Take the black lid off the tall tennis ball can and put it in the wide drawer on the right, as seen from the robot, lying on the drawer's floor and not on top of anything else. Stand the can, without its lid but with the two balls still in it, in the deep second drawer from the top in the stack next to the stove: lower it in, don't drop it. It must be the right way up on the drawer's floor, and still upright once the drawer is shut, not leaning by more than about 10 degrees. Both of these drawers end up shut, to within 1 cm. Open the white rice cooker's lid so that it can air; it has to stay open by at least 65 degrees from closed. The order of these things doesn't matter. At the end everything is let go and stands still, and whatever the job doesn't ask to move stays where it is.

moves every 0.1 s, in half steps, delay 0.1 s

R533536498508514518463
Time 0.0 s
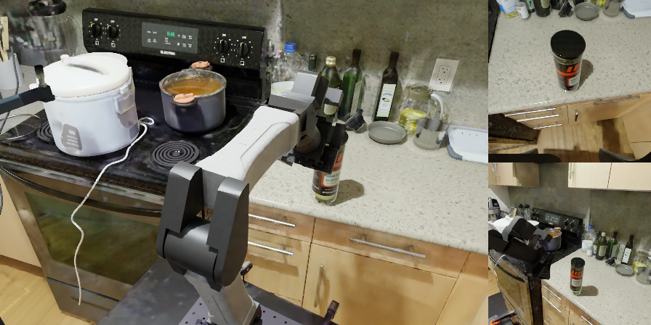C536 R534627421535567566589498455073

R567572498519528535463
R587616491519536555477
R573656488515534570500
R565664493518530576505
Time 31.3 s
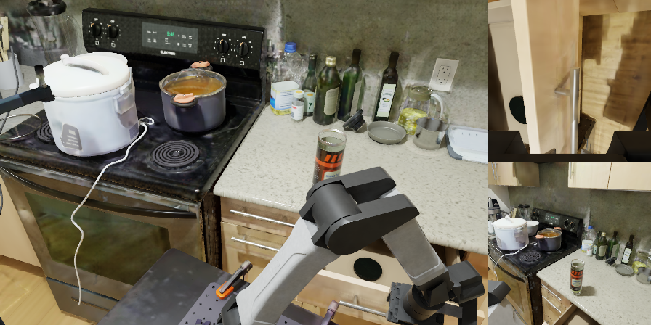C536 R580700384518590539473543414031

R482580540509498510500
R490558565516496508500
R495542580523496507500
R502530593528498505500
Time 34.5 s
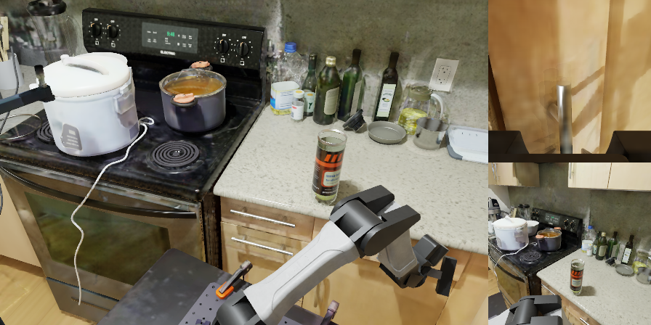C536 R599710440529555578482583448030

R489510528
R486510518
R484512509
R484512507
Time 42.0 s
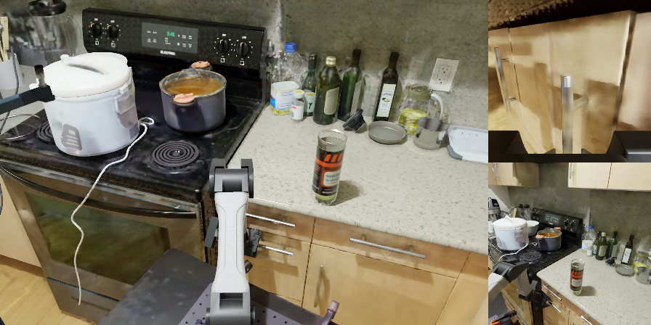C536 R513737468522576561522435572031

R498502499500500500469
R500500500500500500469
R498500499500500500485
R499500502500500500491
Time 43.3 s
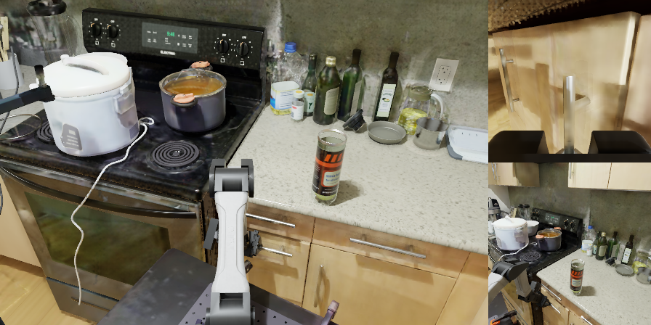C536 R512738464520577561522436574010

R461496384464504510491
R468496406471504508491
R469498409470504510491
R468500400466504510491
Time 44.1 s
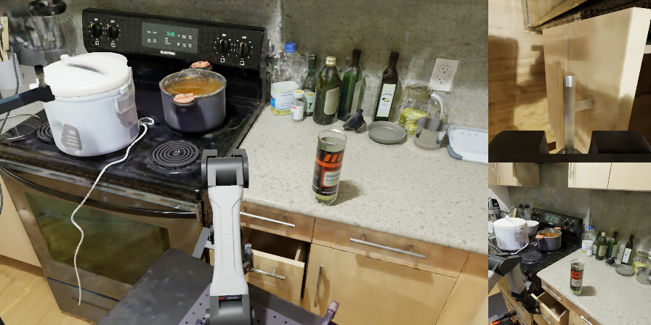C536 R504738441512593534528464589009

R468500406470504512491
R469500409470504512491
R471500409470504512491
R474500423477504508491
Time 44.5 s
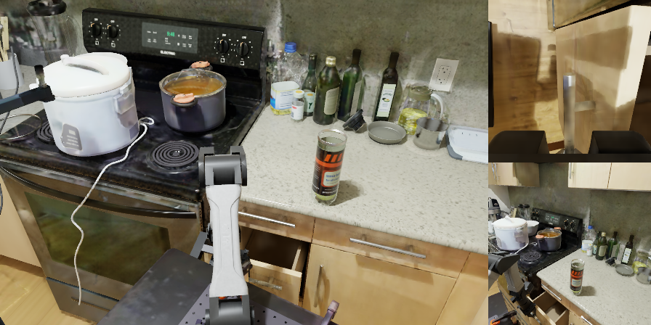C536 R501738432509597522529476593009

R475502426477504508491
R474502428479504509491
R476502429479504511491
R476502429479504509491
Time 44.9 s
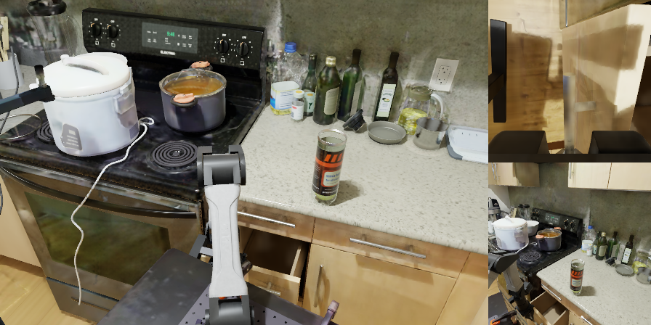C536 R500738428507598517530481594009

R474502428479504509491
R474502428479504509491
R475502426477504510491
R475502426477504510491
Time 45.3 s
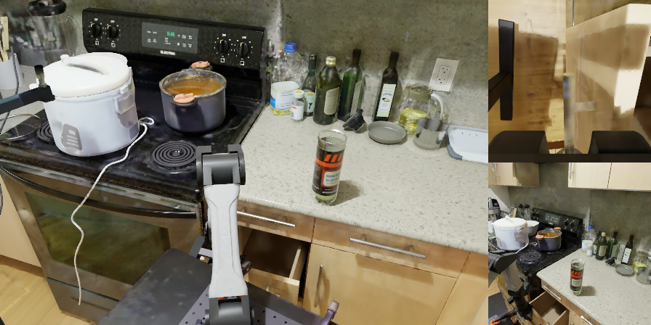C536 R499738426506599514530485594009

R477502433481506510491
R480502441484506509491
R482502446486506508491
R482502448486506508491
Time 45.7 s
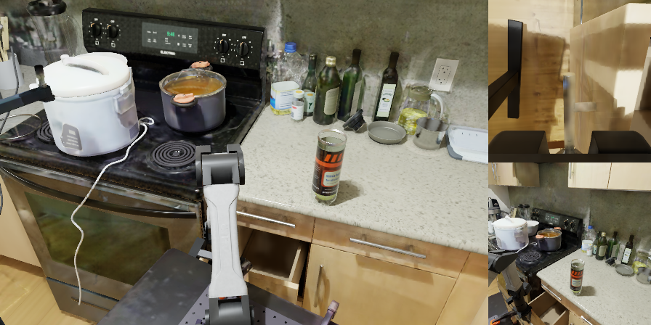C536 R498737423505599510530489595009

R482502448486506508491
R482502448486506508491
R483502450489504506491
R485502456489504506492
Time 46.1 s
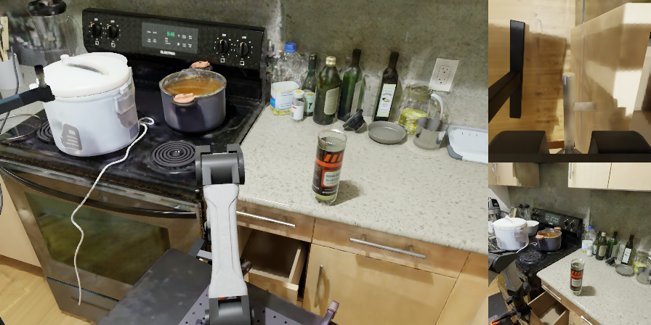C536 R497737422504600508530491595009

R487504461492504505492
R488502465492504505492
R490504466492504505492
R492504477492504505514
R496504488492504505512
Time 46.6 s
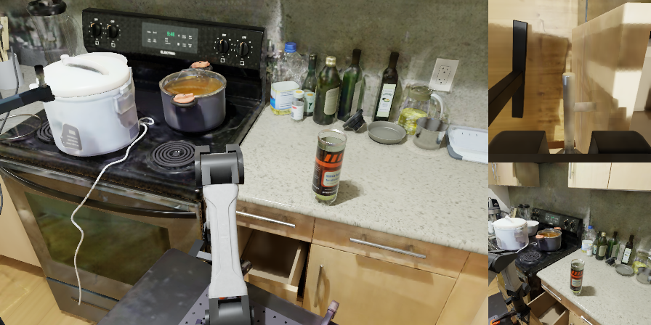C536 R497737421504600508530491595009

R498490495489506506511
R503478508492506503495
R501460509484512509500
R502442516480516512500
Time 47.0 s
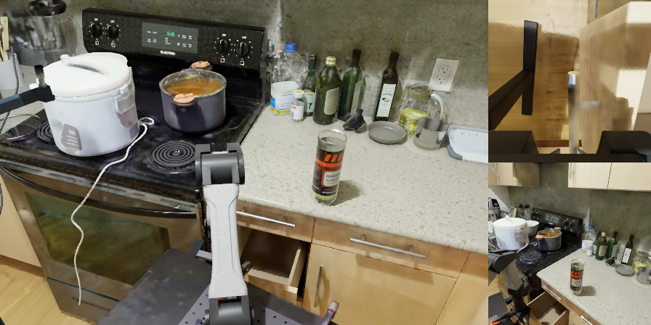C536 R496736415501600494532505594020

R507418543492516510500
R508398589510512506500
R516372618529506498500
R523358629542500493500
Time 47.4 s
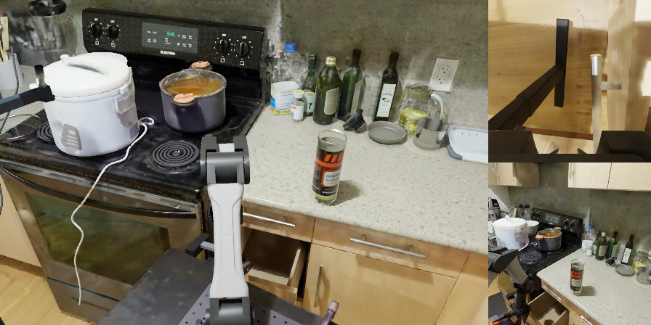C536 R496726412495598478539522590020

R533350629548498487500
R543344622548496482500
R557340606544496481500
R571336592543496478500
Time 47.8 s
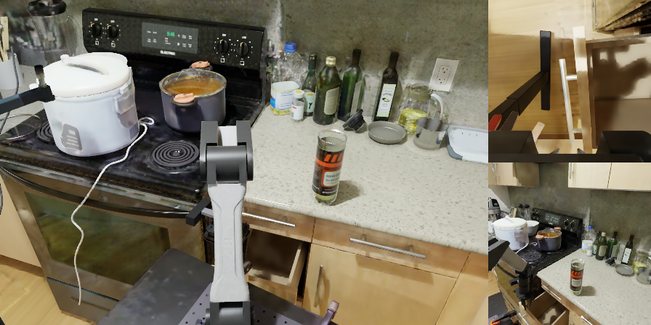C536 R497707425496600492540509591020

R585328574541496477500
R595322560541494477500
R600318552541494477500
R602316546542494475500
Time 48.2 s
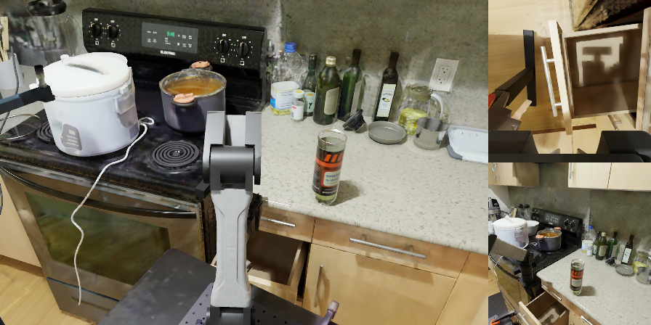C536 R507685430500600504542496591020

R602316540540492475500
R602314535538492474500
R602312531538492474500
R602310529538494474500
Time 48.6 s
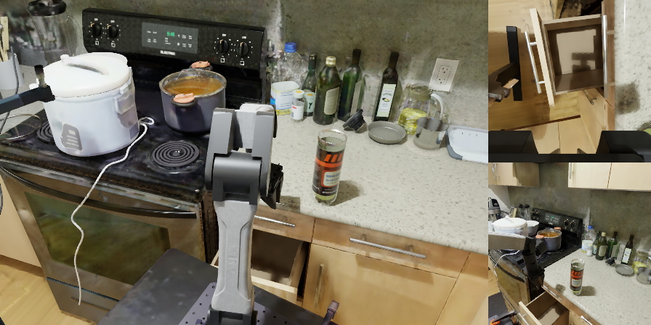C536 R520662432504599516542484589020

R602310525538494474500
R601310522536494473500
R593330526536492473500
R588348532535492475500
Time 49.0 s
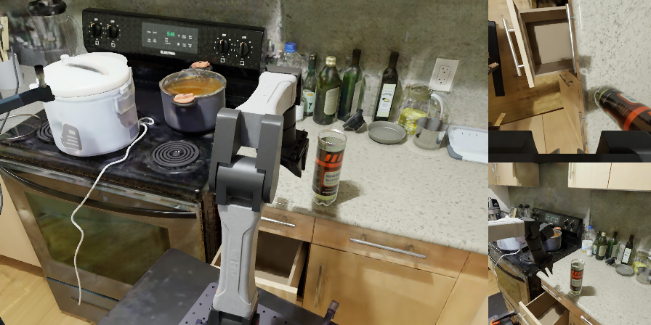C536 R534638434510595528541470586020

R577400549528492479500
R571442566522494481500
R564498585515494484500
R561524597512496485500
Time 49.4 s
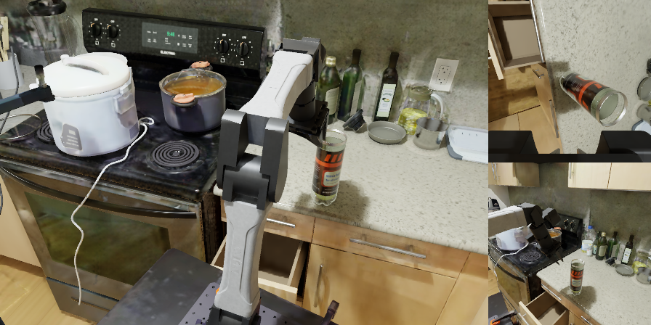C536 R544625442516590541537456581020

R547510568510498487500
R534486535510498487500
R524462516512498485500
R523454513512498485500
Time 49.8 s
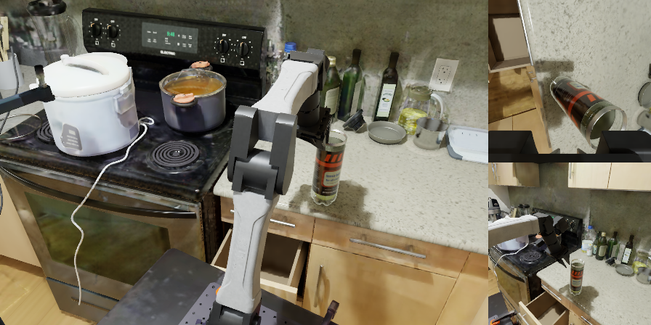C536 R548633451516590541537456582020

R522456509511500487500
R522456509511500487500
R521462506509500488500
R514470501506500490500
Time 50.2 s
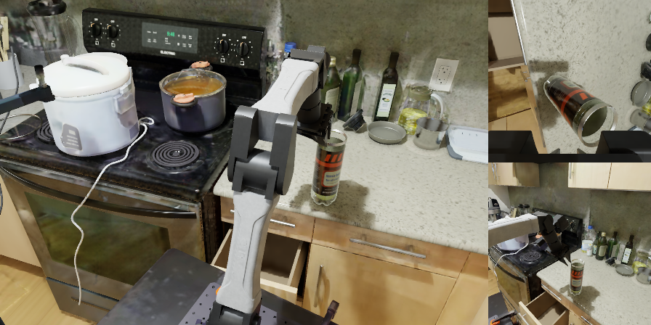C536 R549630452517588544535453581020

R509480499503500493500
R505486498
R503488497
R501490496
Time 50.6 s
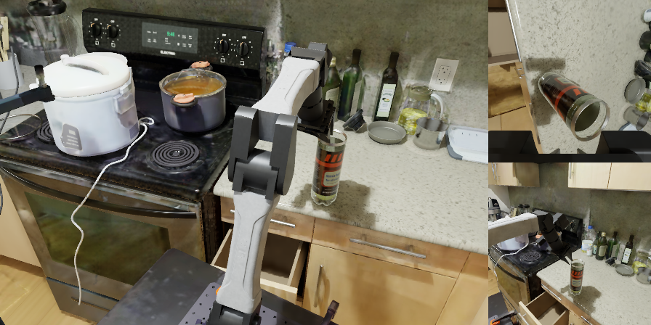C536 R551628453520587546533450580020

R499494497
R499494497
R499494497
R499494497
R497496497
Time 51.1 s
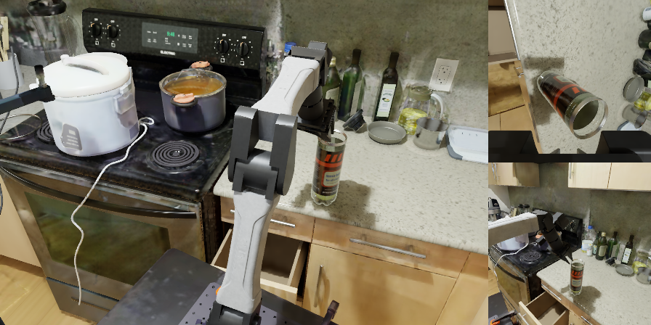C536 R551628453520587546533450580020

hold
hold
hold
R500506500
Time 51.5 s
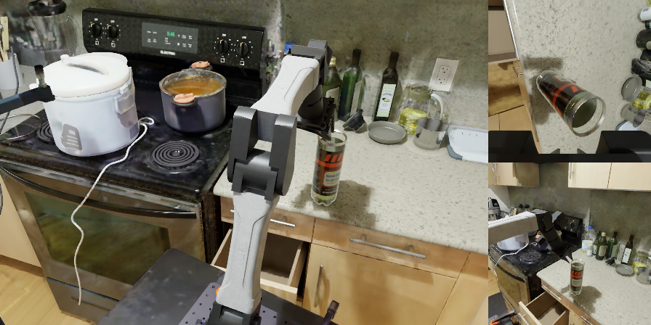C536 R551627453521586546533449580020

R500506500
R500506500
R500506500
R500506500
R503520510500500500522
R506536517500500500522
R510554523497500501511
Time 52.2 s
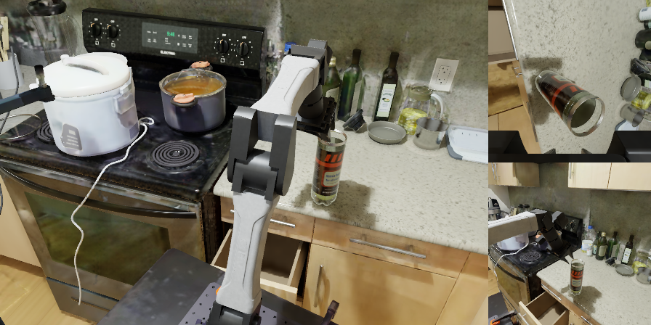C536 R551627454521585548532448579038

R508566518494500504500
R507562516492500503500
R505570515490500505500
R507572516490500505500
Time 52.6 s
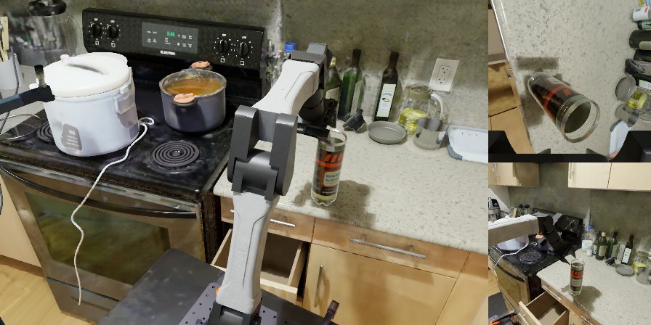C536 R553628456522584550532445577043

R507578516489500506500
R506578513487500506500
R506578513487500506500
R506574513487500506500
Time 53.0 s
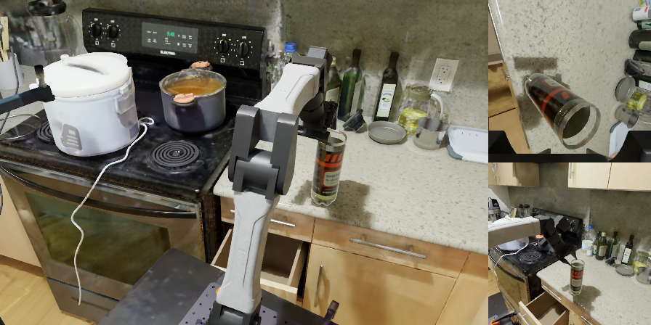C536 R553631458522583551532444577043

R506574511487500506500
R506574511489500506500
R505570510489500506500
R502566505489500506500
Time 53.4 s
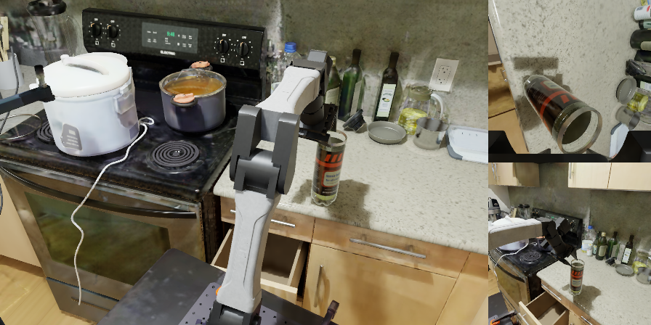C536 R554633459522583551532445577043

R502564505487500506500
R500562504489500506500
R500560504489500506500
R500558504489500506500
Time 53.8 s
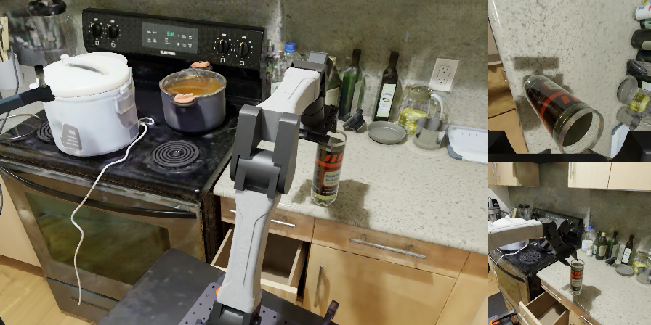C536 R554634460522584550532445577043

R499552502490500505500
R500532500494500504500
R500510500
R501494503
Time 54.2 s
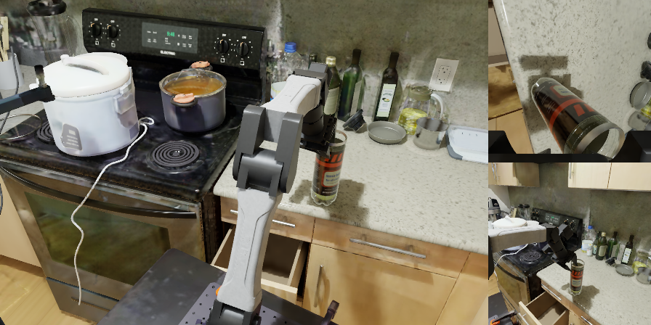C536 R554642459520587545533450580043

R499494502
R499494502
R499494502
R499494502
R499494502
R499494502
R499494502
R499494502
R499494502
R500494500
R502494501
R500494500
R502494501
R502494501
R502494501
R500494500
R496494494498500499495
R493494484493500502495
R490494477490500503491
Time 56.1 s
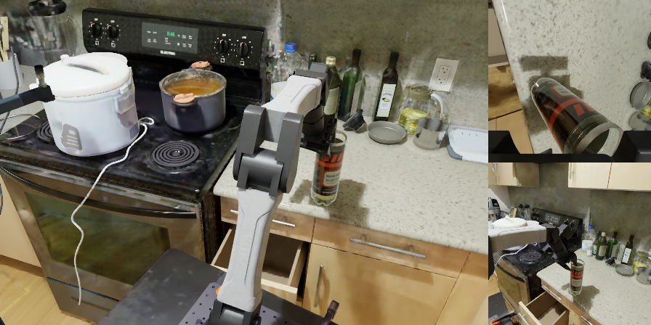C536 R554642459520587545533451580037

R488492476490500503491
R486492471488500504491
R482494463484500507491
R479488460484500507491
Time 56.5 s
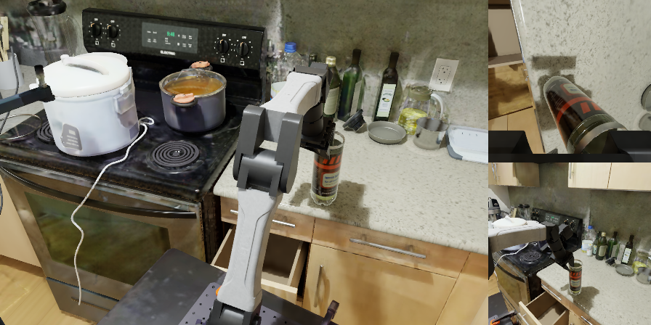C536 R552642454517591538535458584021

R478486457484500507492
R478476457485500505493
R478464457488500504495
R480450462492500503495
